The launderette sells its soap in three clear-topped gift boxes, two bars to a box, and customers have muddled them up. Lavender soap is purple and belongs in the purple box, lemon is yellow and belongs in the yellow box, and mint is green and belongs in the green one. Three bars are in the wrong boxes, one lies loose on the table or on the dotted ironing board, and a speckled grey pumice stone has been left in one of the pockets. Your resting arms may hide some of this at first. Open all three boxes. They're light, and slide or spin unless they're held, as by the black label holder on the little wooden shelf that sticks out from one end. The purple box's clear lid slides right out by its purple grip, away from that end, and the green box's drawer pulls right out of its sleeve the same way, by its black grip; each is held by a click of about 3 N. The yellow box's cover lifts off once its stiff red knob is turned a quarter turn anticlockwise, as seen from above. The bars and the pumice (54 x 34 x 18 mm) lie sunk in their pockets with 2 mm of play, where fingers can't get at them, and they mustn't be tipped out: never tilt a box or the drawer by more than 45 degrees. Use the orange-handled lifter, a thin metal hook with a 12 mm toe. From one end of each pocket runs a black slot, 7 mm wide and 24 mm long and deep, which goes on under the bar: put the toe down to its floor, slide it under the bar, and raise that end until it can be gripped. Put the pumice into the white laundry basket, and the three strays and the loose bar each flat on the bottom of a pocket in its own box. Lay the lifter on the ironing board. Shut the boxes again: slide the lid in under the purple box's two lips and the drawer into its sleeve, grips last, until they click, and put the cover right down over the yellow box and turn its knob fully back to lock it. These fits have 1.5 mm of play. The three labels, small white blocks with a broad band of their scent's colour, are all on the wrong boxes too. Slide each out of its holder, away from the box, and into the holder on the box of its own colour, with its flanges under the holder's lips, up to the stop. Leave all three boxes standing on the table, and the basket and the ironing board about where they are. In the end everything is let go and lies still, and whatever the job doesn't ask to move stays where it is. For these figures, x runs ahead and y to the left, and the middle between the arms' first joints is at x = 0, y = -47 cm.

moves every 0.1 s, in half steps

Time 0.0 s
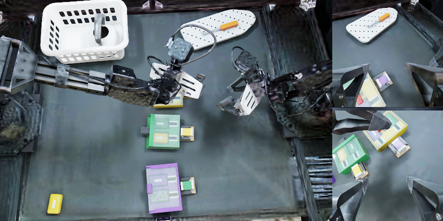C570 R540682327435574518447473420062 L520675346550562560416518551062

R492504471488488497500 L493502483490510505484
R482508443476478494500 L488506469477518510484
R469508422472472500500 L485498461471524510491
R460504413471470508500 L483486463470524506500
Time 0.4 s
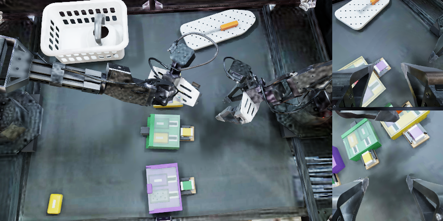C570 R538686317437578500459466415062 L518680338551573546422517561047

R455502405477466516500 L480484467468524502500
R451500396479464521500 L480486467468526500500
R452500386482462523500 L483484461468526494500
R452500380484460525500 L481486457468526492500
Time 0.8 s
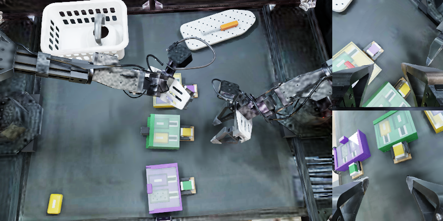C570 R532688300433570477483454413062 L514681329555581522434526571046

R452500386494466530500 L479486450471526486500
R451498392502470534500 L478486444471526482500
R458498409514482533500 L473486430478526474500
R463496425522490534500 L468490418484524471500
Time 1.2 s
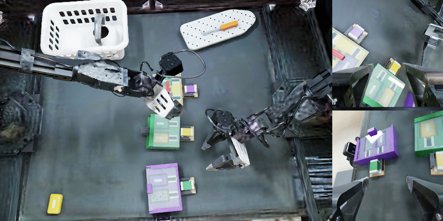C570 R526690282427560466510460409062 L508682318564577499452541578046

R468496438528498530500 L465492403496522470500
R470496446530502526500 L462494389504522468500
R471498454533506520500 L458498381510524469500
R473498458535510518500 L456500385512524469500
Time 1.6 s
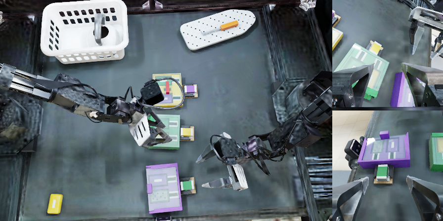C570 R522692272420555477516484403062 L500684298574566490471545585046

R475508462533512512500 L457502393518522471500
R478516466530514508500 L459500397522520471500
R478540476516512505500 L460502409528514476500
R477560482504508504500 L464502419531510480500
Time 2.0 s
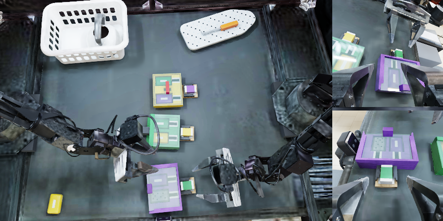C570 R519699267417555491512501401062 L493684279583555488491533594046

R483540491 L469508432537502491500
R486508495 L468516438538498497500
R490490495 L476518448538492505500
R490486497 L485516457535488509500
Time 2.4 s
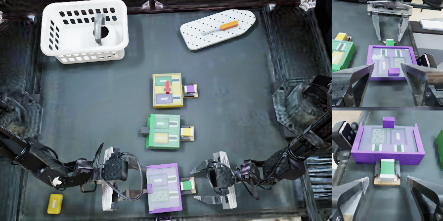C570 R518704266417555492511502401062 L487687267583556501494507600046

R490484497496502504500 L498532470522488508500
R490486497 L506546476506492502500
R492486497 L511534493
R494488498 L510512497
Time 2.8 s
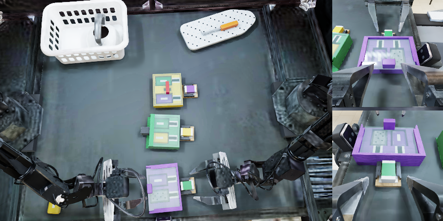C570 R518703266417555491511501401062 L486694264581558507490501600046

R496490500 L510498497
R496492500 L510496499
R498496502 L510496501
L510496501
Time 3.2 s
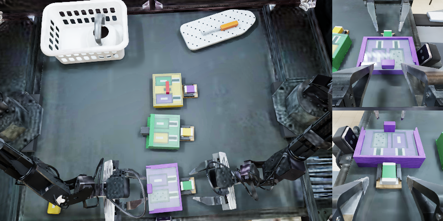C570 R517702266416554491511501401062 L486694264582557507490501600046

L506496498
hold
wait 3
R496504500 L502502500
R492506499 L504506502
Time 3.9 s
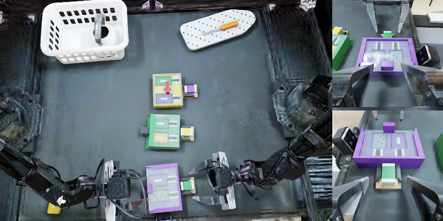C570 R517702266416554491511501401062 L487694263582557508490501599046

R488510501 L506508502
R488516501 L506510502
R492518499500502500500 L506506502
R492518497 L506508504
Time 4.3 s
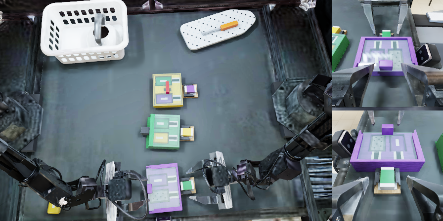C570 R515702266416553491510499400062 L488695263582557507491501600046

R492520499 L508510507
R492520499 L512512507
R494520502 L508510507
R496522500 L506506506
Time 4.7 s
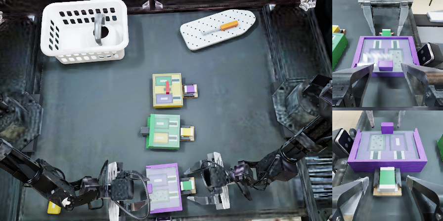C570 R514704266415553491510499400062 L489697263582557507490501600046

R498522500 L502502504
R500522500 L502500504
R500522500 L502500506
R500522500 L502500504
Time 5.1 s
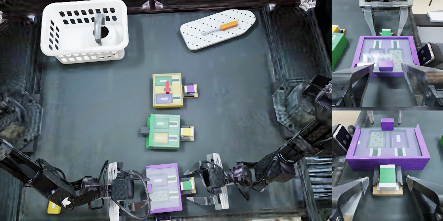C570 R513706266415552491510499400062 L489697263582557507490501600046

R500522502 L502500506
R500500500500500500500 L500500500
R500500500 L500500500
hold
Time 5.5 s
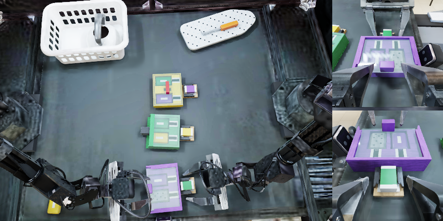C570 R513706265415552491510499400062 L489697263582557508490501599046

hold
R502498502 L498504498
R504494504502500496500 L498504498
R504494504 L498508498
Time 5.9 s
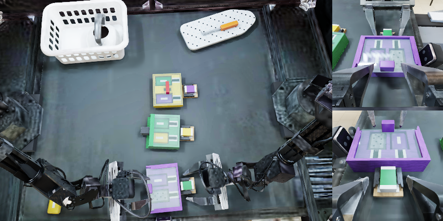C570 R513706266415552491510499400062 L489697263582557508490501599046

R504498502 L500510498
R504502502 L500512500
R504502502 L500512500
R504502502 L498512500
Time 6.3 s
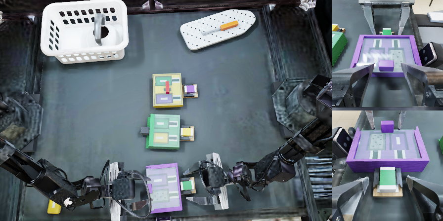C570 R513705266416553492509499400062 L489698263582556507490501599046

R500500500500500500500 L500500500
R500500500 L500500500500500500500
hold
hold
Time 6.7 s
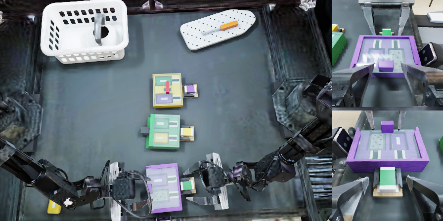C570 R513705266416553492509499400062 L490698263582556507490502599046

R502500502 L496496502
R504502502502500498500 L494492504502500502500
L494492504
R504502502 L496492502
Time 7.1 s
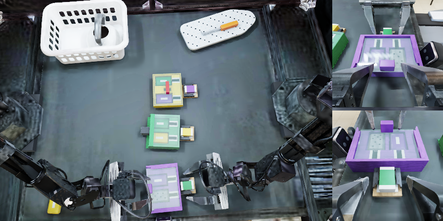C570 R513705266416553492509499400062 L489698264582557508490500599046

L498492500
L498492500
L498492500
L498492500
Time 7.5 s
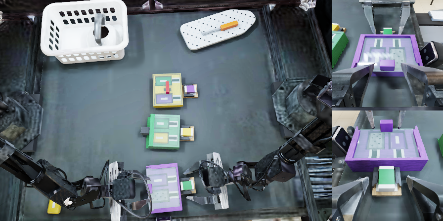C570 R513705266416553492509500400062 L489698264582557508490501599046

L498494500
L498496500
hold
hold
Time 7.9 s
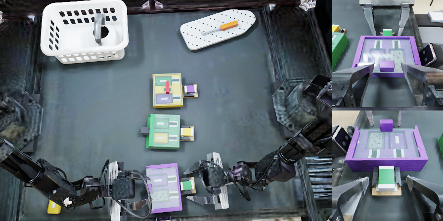C570 R513705266416554492509500400062 L489697264582557508490501599046

hold
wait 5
R500498498500500500460 L500498500500500500460
R500498498500500500460 L500500500500500500460
R500498498500498500460 L500500500500500500468
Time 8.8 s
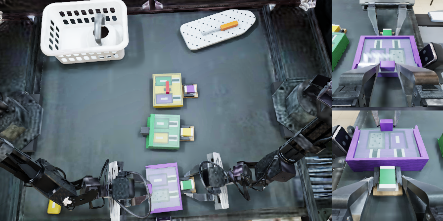C570 R514705266416554492509500400046 L489697264582557508490501599026

R500500500500500500460 L498502500500500500475
R498500500500500500460 L500500500500500500475
R498500500500500500460 L500500500500500500475
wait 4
L490500499
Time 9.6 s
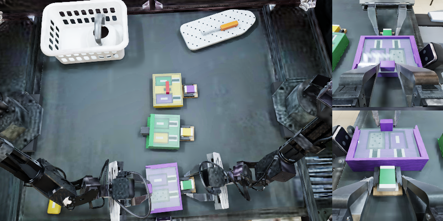C570 R514705266416554492509500400046 L489697264582557508490500599026

L478500498
L454500495
L434500495
L424500493
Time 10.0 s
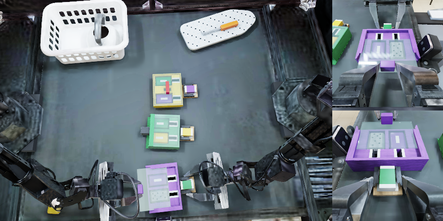C570 R513705266416554492509500400046 L481697263582557508490500599026

L420498490
L426498491
L434500493
L458500497
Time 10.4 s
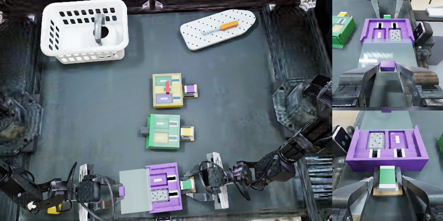C570 R513705266416554492509500400046 L469697262582557508490501600026

L466506498
L468510500
L474510500
L482514499
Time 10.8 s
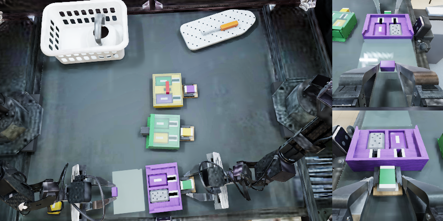C570 R513705266416554492509500400046 L464698262582557508490501599026

L488520503
L492524503
L492524503
L492526503
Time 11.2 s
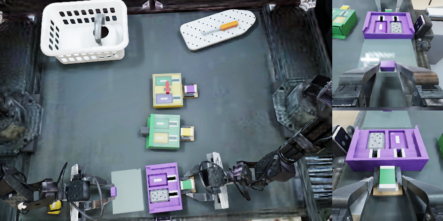C570 R513705266416554492509500400046 L463699262582556508489503599026

L492526503
L490528503
L490528503
L492524501
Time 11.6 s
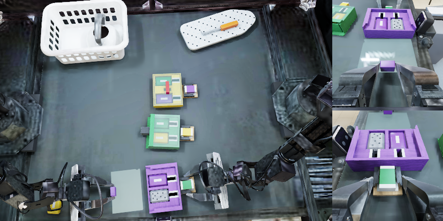C570 R513705266416554492509500400046 L463701262582556508489503599026

L494520504
L494516504
L494514504
L494514502
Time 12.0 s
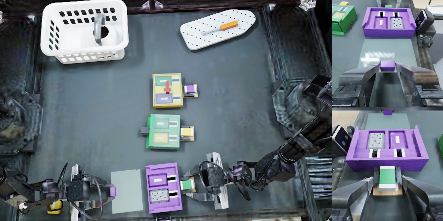C570 R513705266416554492509500400046 L462702262582556507489503599026

L494514502
L496510502
L498506502
hold
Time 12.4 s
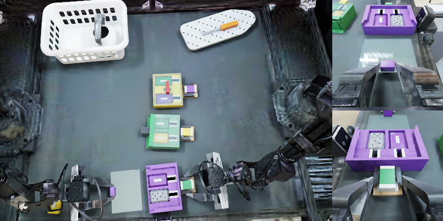C570 R513705266416554492509500400046 L462704262582557508490501599026

hold
hold
hold
R500500502500500500517 L500500500500500500514
R500498500500500502517 L500500500500500500512
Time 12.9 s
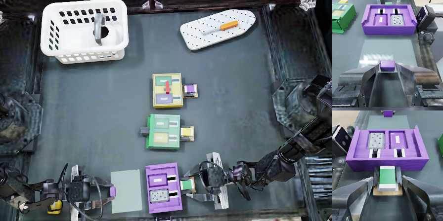C570 R513705266416554492509500400053 L462704262582557508490501599031

R500500500500500500514 L500500500500500500509
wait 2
R502502504
hold
R506458504 L497470512500502500509
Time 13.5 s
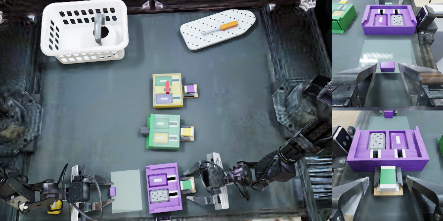C570 R513705266416554492509500400061 L462704262582557508490501599036

R512416505 L496442524498506498510
R517412539498500502500 L516440557496510496506
R521432572498502504500 L538456593494514496500
R517468605500506502500 L552474620494510496500
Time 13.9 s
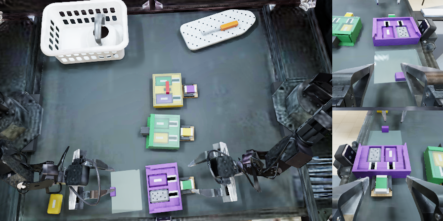C570 R516691272415552491510499401061 L465695272584555501498503600045

R511490625502512500500 L553482624496506498500
R511500631502514498500 L550486620
R513504629502514498500 L552484618
R510520621502514496500 L552488618504504502500
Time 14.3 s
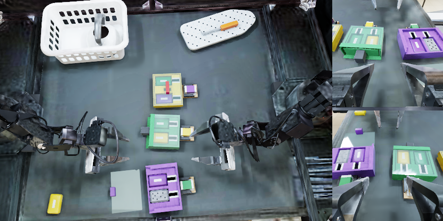C570 R517689291414552497503499400061 L473693291584554498500504600045

R508532611502514496500 L552492618508506505500
R505554575502508494500 L546512583508506503500
R499570540504504496500 L542526553506504500500
R501554516 L529522518
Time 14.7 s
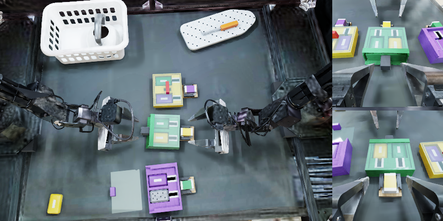C570 R516697305415552503497499400061 L479697307582558497503500600045

R505530510 L520506507
R505516508 L515496509
R507514511 L515494509
R507512511 L515492511
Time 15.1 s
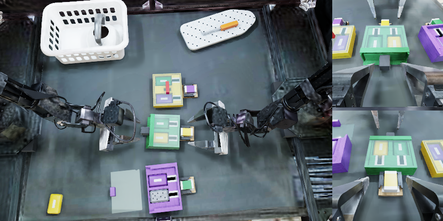C570 R516698305415552502498500400061 L480698307582558496504500600045

R505510510 L513492511
R505508510 L509494509
R503508508 L506496504
R502504502 L504498502
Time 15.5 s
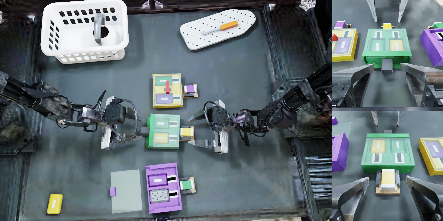C570 R517699306415553503496501400061 L482697308582557497503500600045

hold
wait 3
R494512500 L506512498
R488524501498500500500 L512526499498500500500
R484528501 L512528499
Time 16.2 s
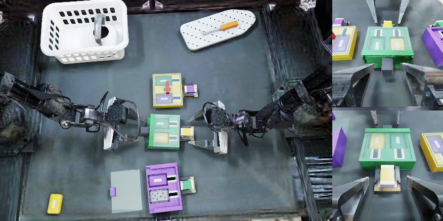C570 R517703307416554503496501400061 L483700308582557497503501600045

R480522501 L512526501
R484510497 L508514501
R488502497 L506506500
R490496497
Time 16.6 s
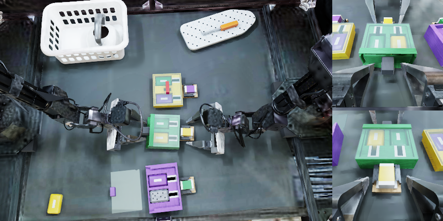C570 R515706307416554503497501400061 L484703308582557497503501600045

R490496499
R490494499
R492496497
R494496498
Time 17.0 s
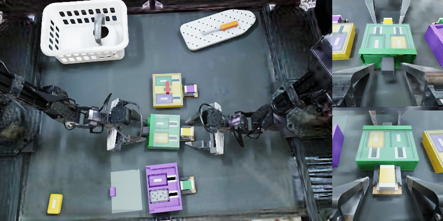C570 R515705307416554503497500400061 L484703308582557497503501600045

R496498500
hold
hold
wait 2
R500500500500500500460 L498500498500500500460
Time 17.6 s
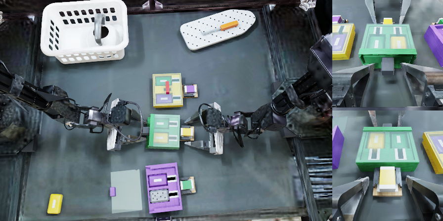C570 R514705307415553503496500400055 L484703308582557497503501600038

R500500500500500500460 L498500498500500500460
R500500500500500500460 L498500500500500500469
R500500500500500500460 L498500500500500500479
R500500500500500500460 L498500500500500500479
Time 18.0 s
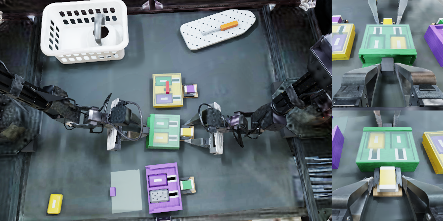C570 R514705307415553503496500400046 L484703308582557497503501600022

R500500500500500500460 L498500500500500500479
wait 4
L490500499
L480500501
L458500501
